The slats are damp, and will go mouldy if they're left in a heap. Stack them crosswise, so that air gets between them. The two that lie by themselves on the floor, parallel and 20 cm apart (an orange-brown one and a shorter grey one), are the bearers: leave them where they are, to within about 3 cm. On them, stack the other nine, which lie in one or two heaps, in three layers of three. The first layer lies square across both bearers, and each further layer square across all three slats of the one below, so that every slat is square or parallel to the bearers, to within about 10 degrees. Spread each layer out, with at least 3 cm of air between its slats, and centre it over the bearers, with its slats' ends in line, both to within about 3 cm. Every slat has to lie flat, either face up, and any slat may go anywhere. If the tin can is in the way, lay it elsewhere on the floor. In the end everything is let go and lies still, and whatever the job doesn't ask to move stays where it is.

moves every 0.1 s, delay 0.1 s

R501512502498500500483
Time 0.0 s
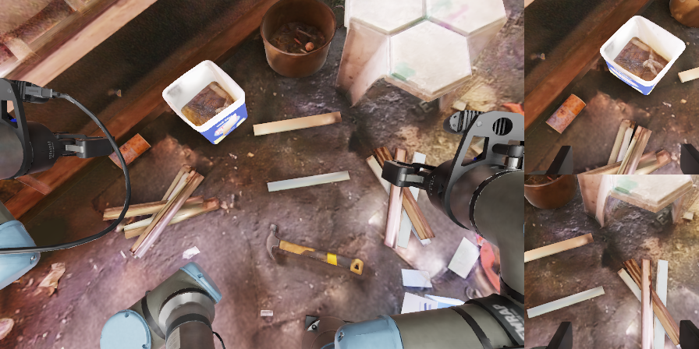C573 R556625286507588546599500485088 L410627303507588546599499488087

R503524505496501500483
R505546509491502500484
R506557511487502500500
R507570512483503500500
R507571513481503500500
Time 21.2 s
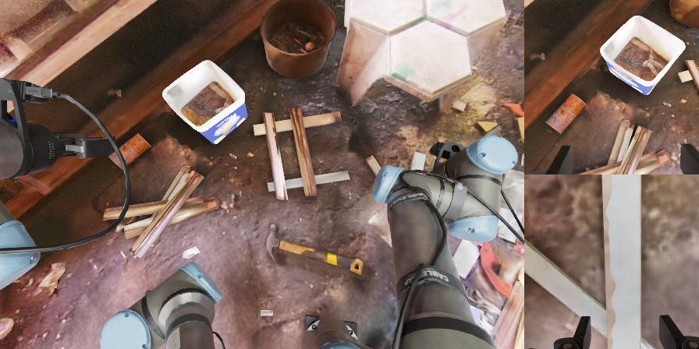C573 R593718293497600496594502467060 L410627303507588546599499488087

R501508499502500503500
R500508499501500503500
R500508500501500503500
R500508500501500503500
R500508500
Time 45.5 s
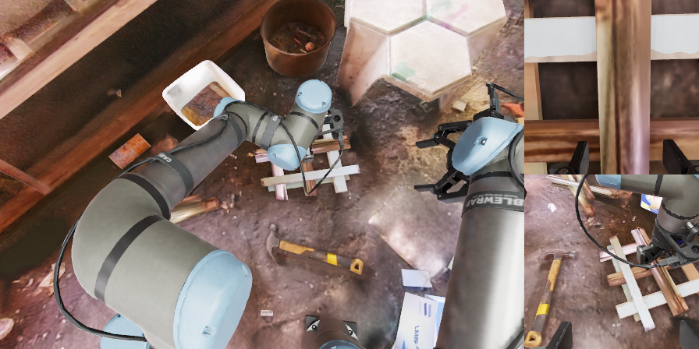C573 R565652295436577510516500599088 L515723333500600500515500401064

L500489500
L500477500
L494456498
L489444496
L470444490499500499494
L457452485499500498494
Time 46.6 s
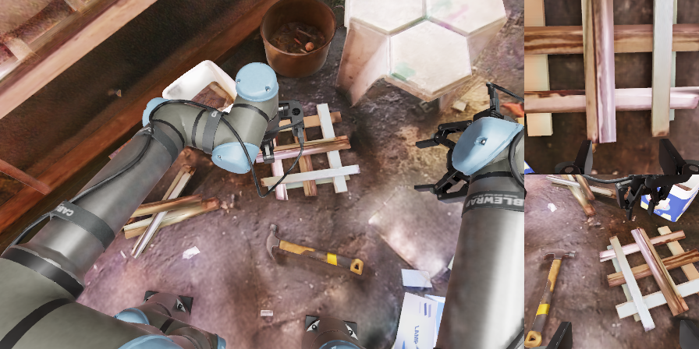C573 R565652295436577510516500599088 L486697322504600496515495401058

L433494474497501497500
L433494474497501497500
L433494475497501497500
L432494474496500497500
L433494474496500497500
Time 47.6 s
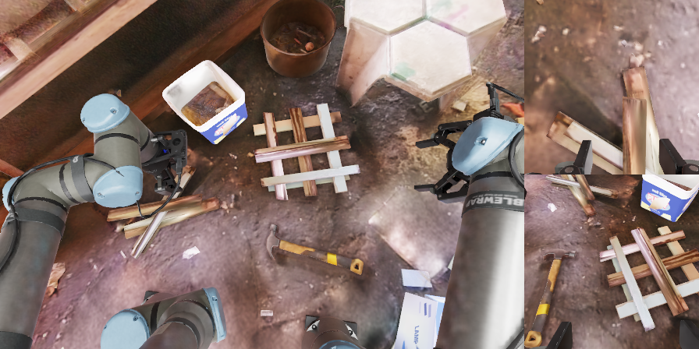C573 R565652295436577510516500599088 L426694299513598486513484402058

L440531477498500498500
L449540481
L456543483
L469537488
L477530491
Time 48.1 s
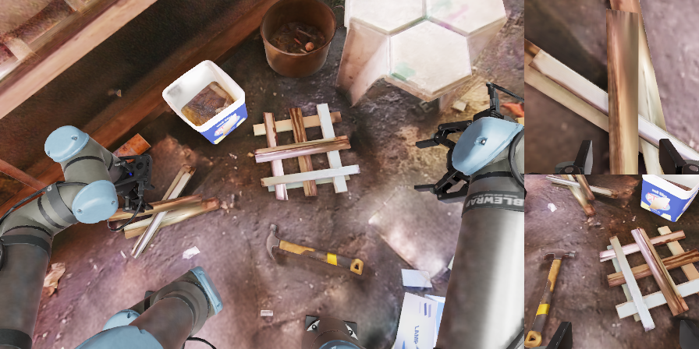C573 R565652295436577510516500599088 L401711289515597484512482402058

L489515495
L495507497
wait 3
L501503499
L502507499
L502507499
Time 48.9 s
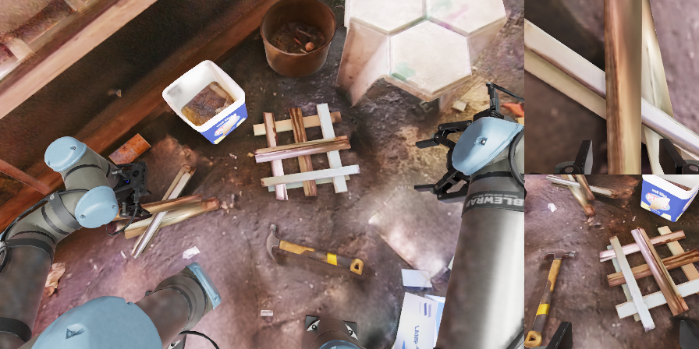C573 R565652295436577510516500599088 L398716288515597484512482403058

L502508499501500500500
L503508499
L503511498
L502511498
L502508499
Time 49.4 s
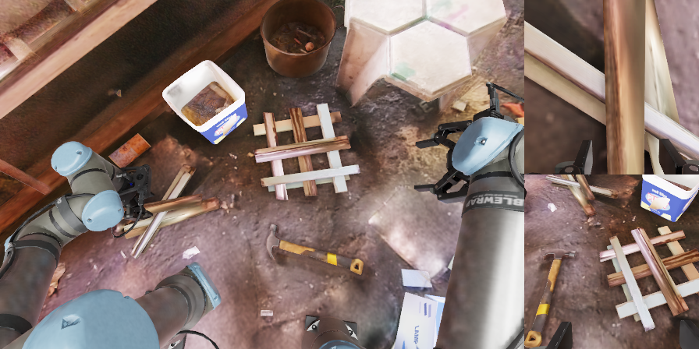C573 R565652295436577510516500599088 L399720287515598484512482402058

L502507499
L502508499
L502507499
L501503500
hold
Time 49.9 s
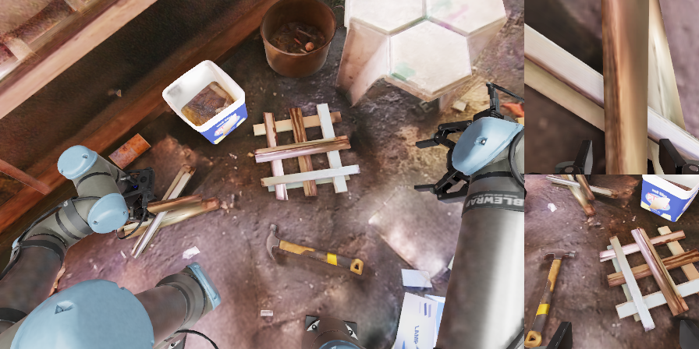C573 R565652295436577510516500599088 L400723286515598484512482402058

hold
L500500500500500500460
L500500500500500500460
L500500500500500500460
L500500500500500500460
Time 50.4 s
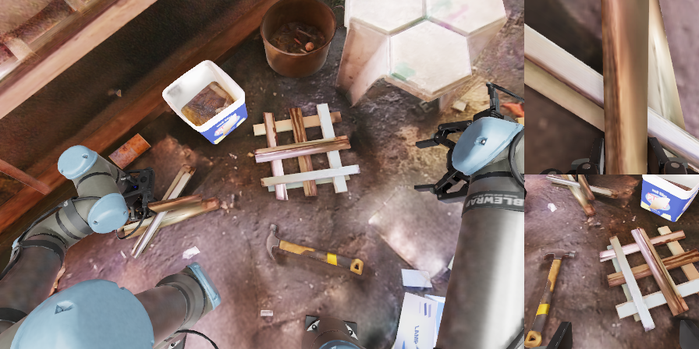C573 R565652295436577510516500599088 L400723286515598484512482402035

L500488501500500500465
L500477501500500500465
L501456501501500501465
L503445500
L513434497502500502490
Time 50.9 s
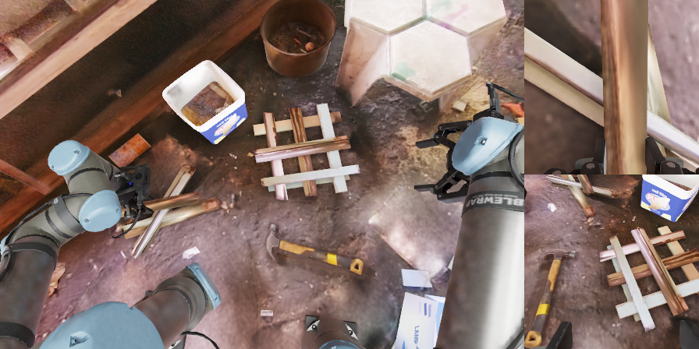C573 R565652295436577510516500599088 L400713286515598484513483402035

L523433494
L535442490502500502490
L540452488
L536470488502500501490
L529478491
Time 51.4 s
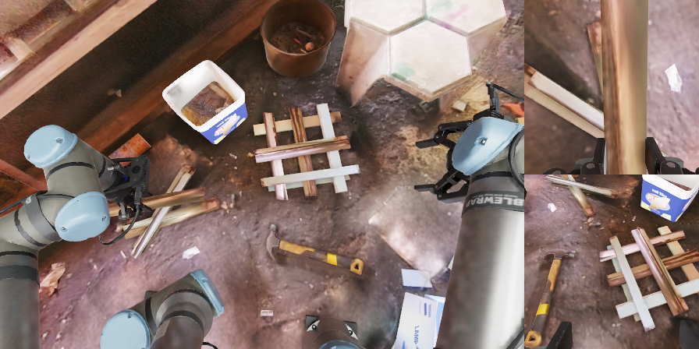C573 R565652295436577510516500599088 L413688283513598487513485402035

L515490495
L507495498
hold
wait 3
L509501506
L519501512
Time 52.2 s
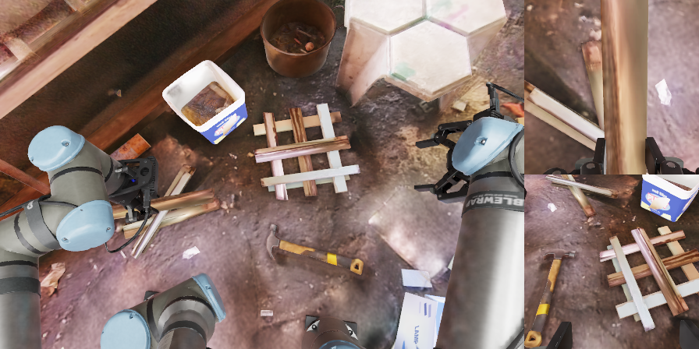C573 R565652295436577510516500599088 L418684281513598488513486402035

L537503524501500501490
L547503530
L558505538502500502490
L561505540502500502490
L564505542503500503490
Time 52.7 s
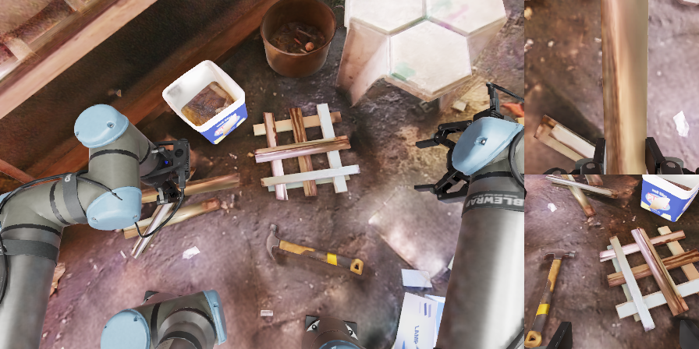C573 R565652295436577510516500599088 L436685294511599489513488402035

L564505541503499503490
L563505541503499503490
L563505541503500502490
L562505542502500502490
L562505543502500503490
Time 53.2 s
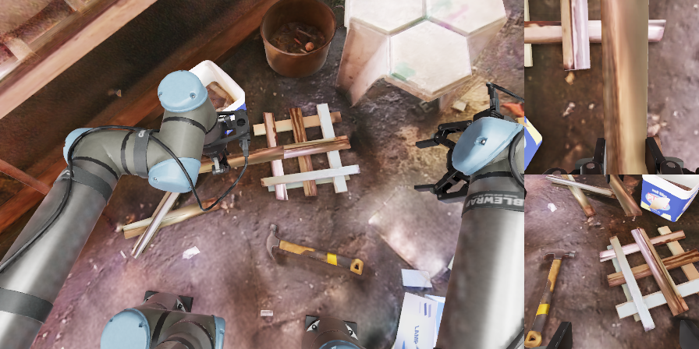C573 R565652295436577510516500599088 L465687313507600494514493401035

L561506545502499503490
L559506547503500503490
L557506550503500502490
L555506552503500503490
L553511552502500502490
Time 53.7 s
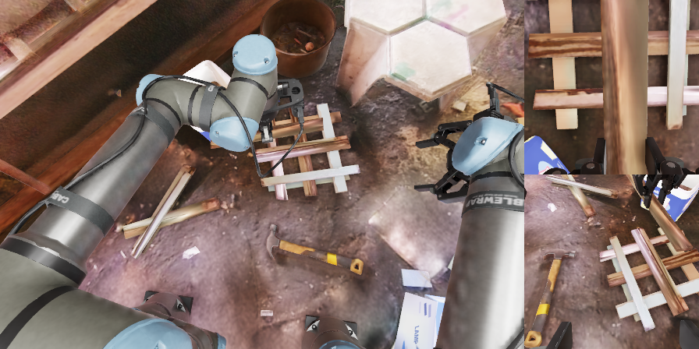C573 R565652295436577510516500599088 L491689334503600498515497401035

L551517551502500502490
L541537543
L534552535501500502490
L519563519
L511562509
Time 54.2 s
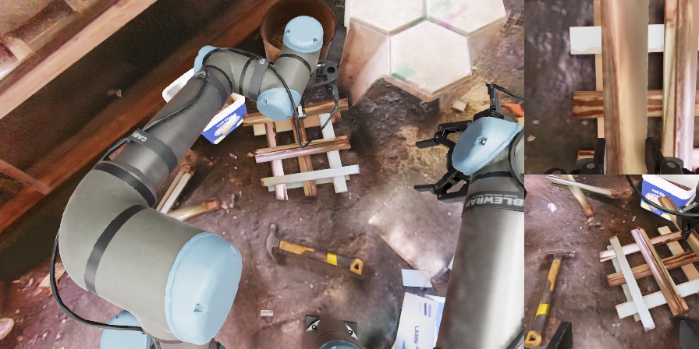C573 R565652295436577510516500599088 L511706355500600500515500401035

L501551500
L501540499
L500523499
L500517499
L500509499499500500522
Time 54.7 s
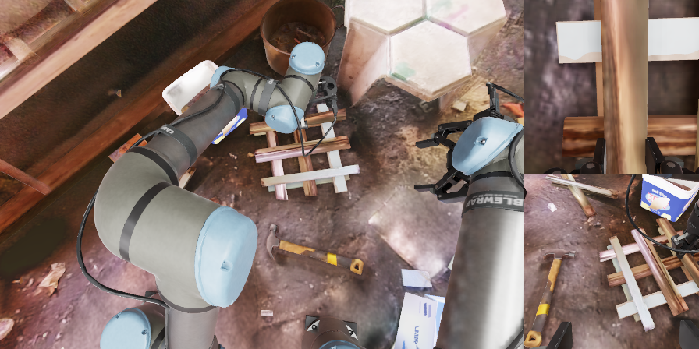C573 R565652295436577510516500599088 L511722356500600500515500401035

L500506499499500500522
L500502500500500500522
L500501500500500500515
hold
hold
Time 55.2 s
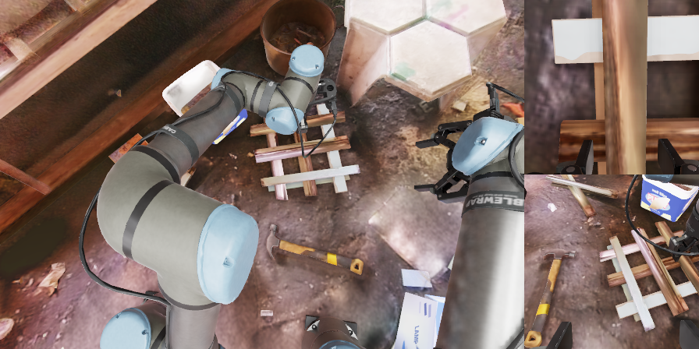C573 R565652295436577510516500599088 L511723355500600500515500401057

hold
hold
L500488500
L500476500
L494455496
L489443493501499500500
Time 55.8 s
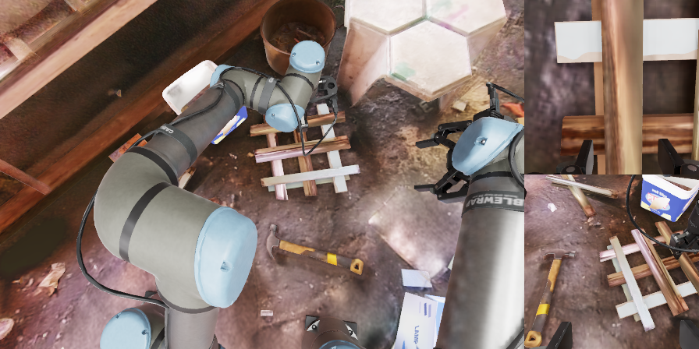C573 R565652295436577510516500599088 L511718355500600499515499401057

L472444482500494500490
L459453473500490500490
L445470464499486500491
L443479461499485500500
L440489459498484501500
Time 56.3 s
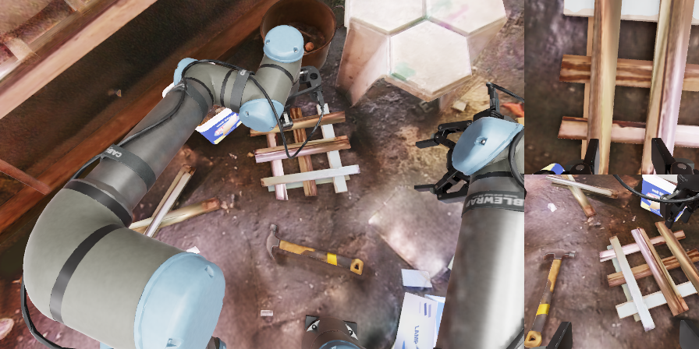C573 R565652295436577510516500599088 L493698343500600498530498404047

L440491460499483501500
L439493460499482500500
L439493460499481500500
L439493459499481500500
L440493459499481501500
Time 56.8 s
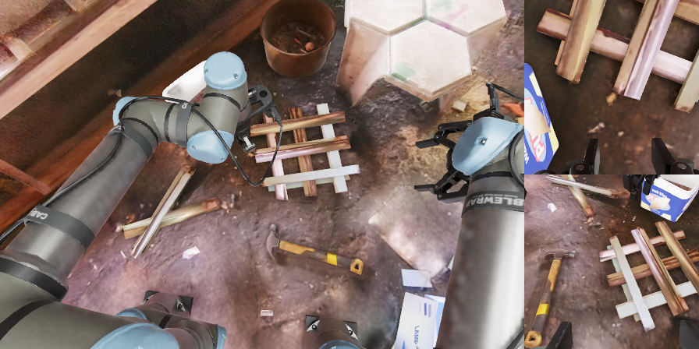C573 R565652295436577510516500599088 L469696326500600496552496415047

L439494459499481501500
L439494459498481501500
L439495459498481500500
L439496459499482500500
L440504459499483500500
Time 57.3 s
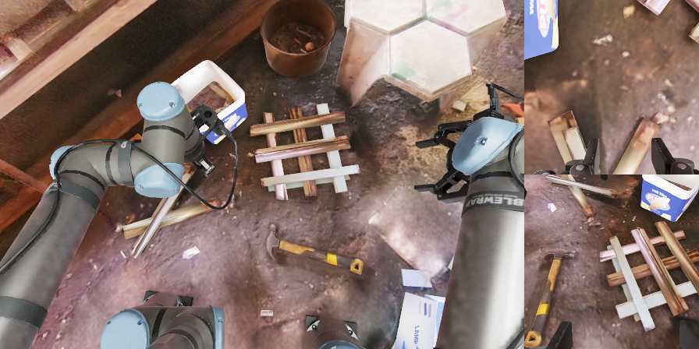C573 R565652295436577510516500599088 L442693307501600493575495434047

L441511459499484501500
L444523461499486501500
L446530464499487501500
L453540469499492500500
L459543473500496500500
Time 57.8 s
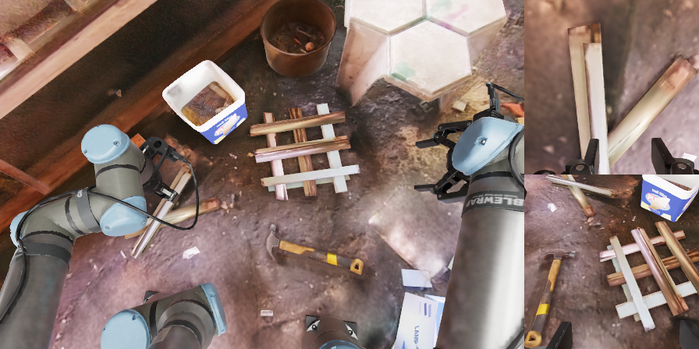C573 R565652295436577510516500599088 L416702290502600492588495453047

L471538480
L479529485
L490515493
L495506497
hold
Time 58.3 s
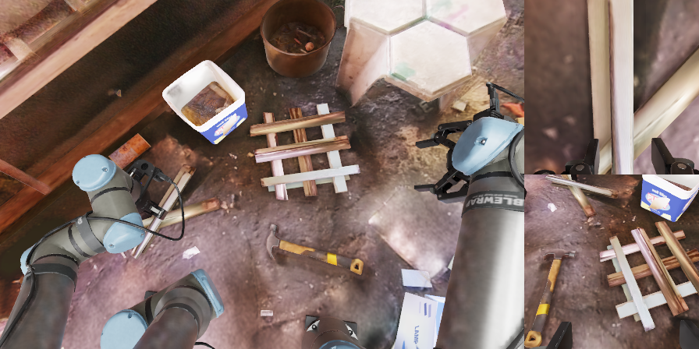C573 R565652295436577510516500599088 L406715282502600492589495454047

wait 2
L500504500
L499508499
L500508499
L500508498
L500508499
L500507499
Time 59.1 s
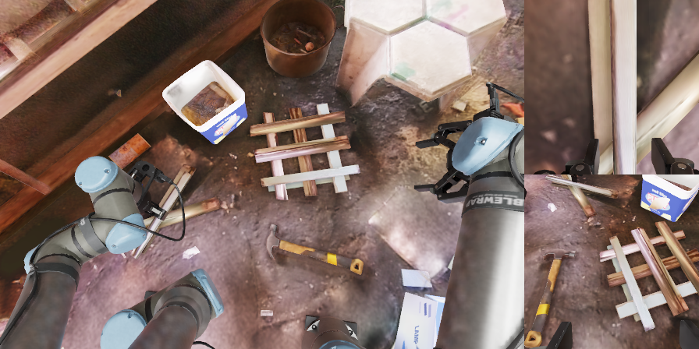C573 R565652295436577510516500599088 L406718282502600492589495454047

L500508499
L500509499
L500508499
L500507499
L500508499
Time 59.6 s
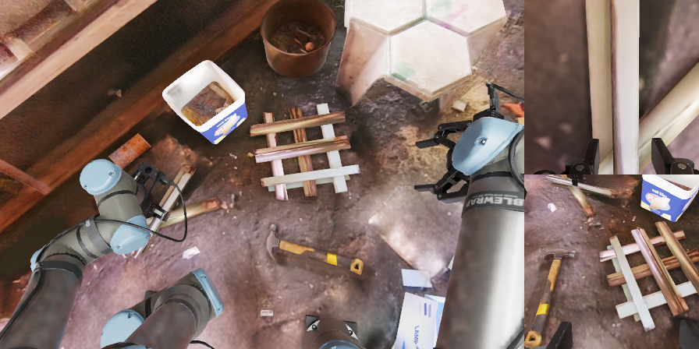C573 R565652295436577510516500599088 L406721282502600492589495454047

L500508499
L500504499
hold
hold
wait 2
L500500500499500500460
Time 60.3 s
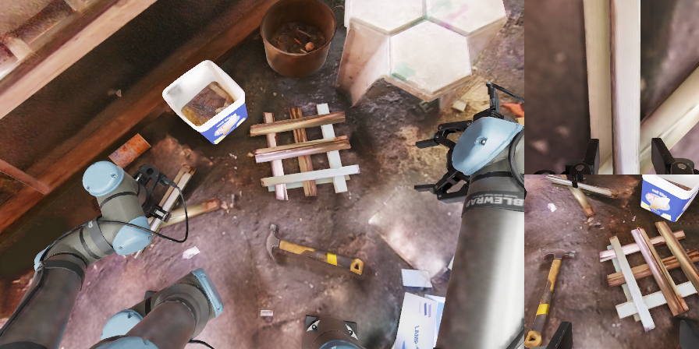C573 R565652295436577510516500599088 L406723282502600492589495454047

L500500500499500500460
L500500500499500499460
L501500500500500499472
L501490500500500500477
L500479501500500500477
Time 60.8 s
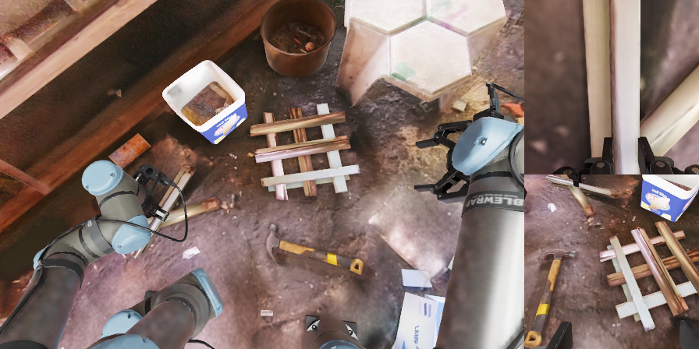C573 R565652295436577510516500599088 L406723281502600491589494454023

L501461502500500500477
L503452502
L514442505501497501490
L525441506501494501490
L542448510501490501490
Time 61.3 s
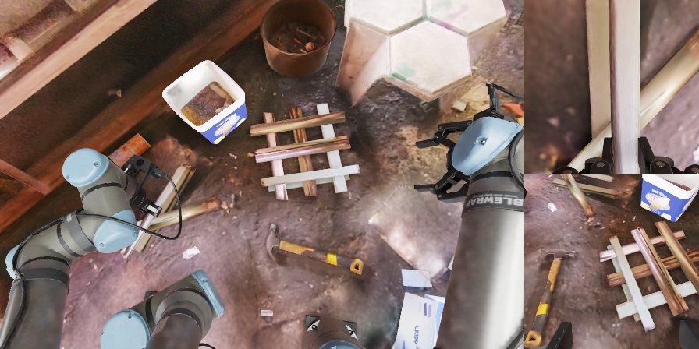C573 R565652295436577510516500599088 L410702283502600492590495457023

L552458511501489500490
L562471514502487500490
L564476514502487501490
L560482513501488501490
L554484511501491501490
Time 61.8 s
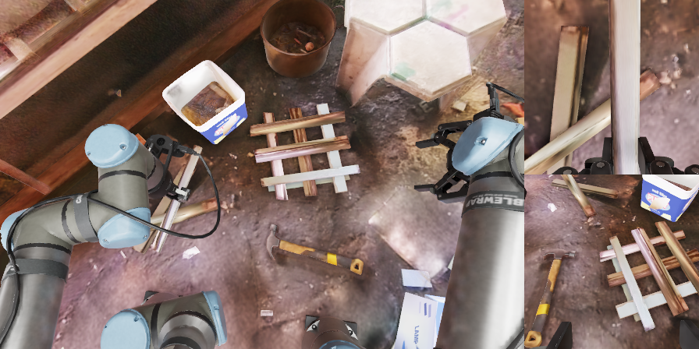C573 R565652295436577510516500599088 L435687289502600495597497475023

L541488509500494500490
L532491507500496500490
L516495504
L507498501
hold
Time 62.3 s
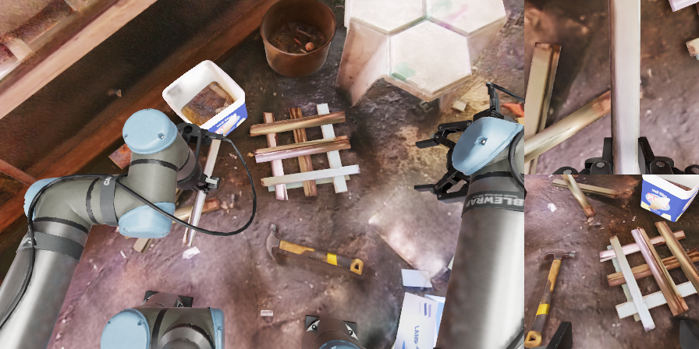C573 R565652295436577510516500599088 L448684292502600495598497481023

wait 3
L511501505
L521503510500498500490
L541505520501496500490
L551506525501495500490
L564507531501494501490
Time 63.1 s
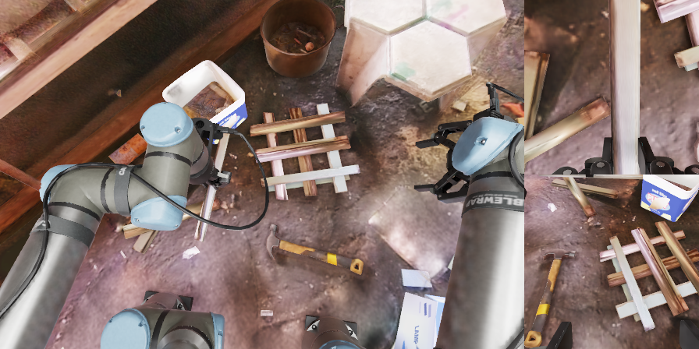C573 R565652295436577510516500599088 L457685296502600495599497484023

L567508533501493501490
L570509534501491501490
L569509534501491500490
L569508533501491500490
L569508534501491501490
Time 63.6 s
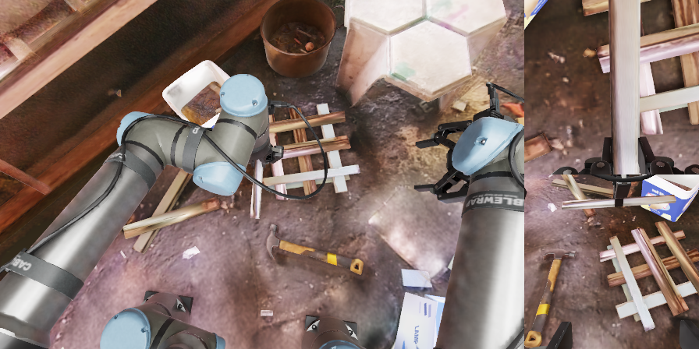C573 R565652295436577510516500599088 L486688311502600497600498496023

L570508534501491501490
L570509534501491501490
L569511533501492501490
L569512532501493501490
L562526530501494501490
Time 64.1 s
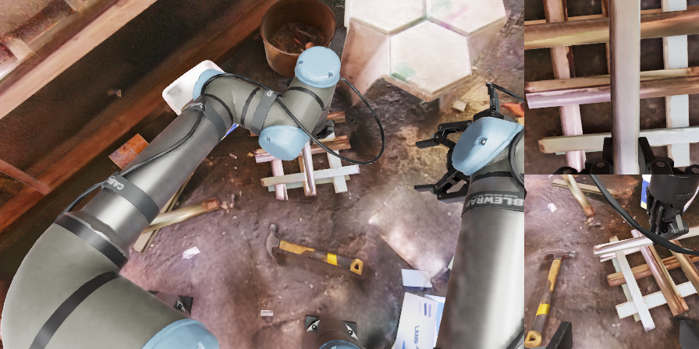C573 R565652295436577510516500599088 L520692329500600499599500510023

L557539527501494500490
L538554518500496500490
L525559511
L509552503
L504541500
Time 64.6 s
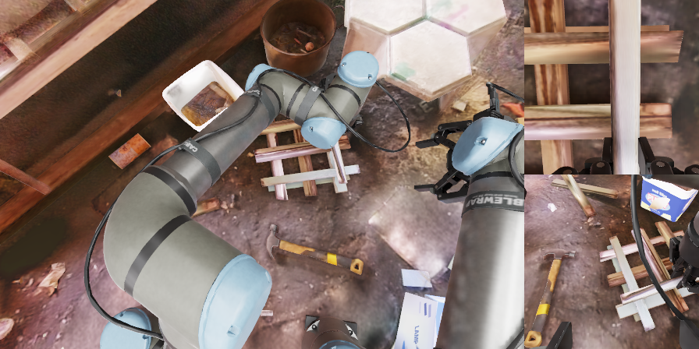C573 R565652295436577510516500599088 L536711337501600500599499516023

L500525499
L500517499
L500509499500500501522
L500505499500500501522
L500503499500500500522
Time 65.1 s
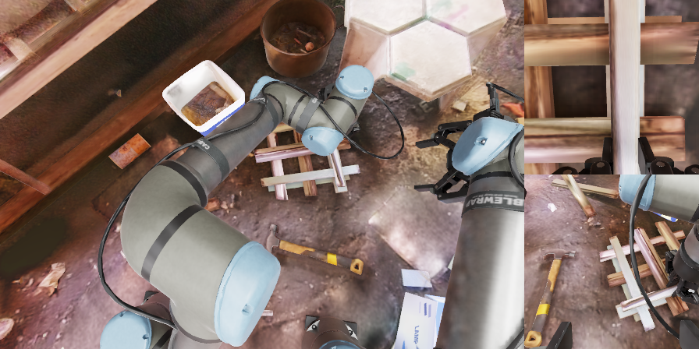C573 R565652295436577510516500599088 L537720337500600500599500516027

L501502499500500500513
hold
hold
hold
hold
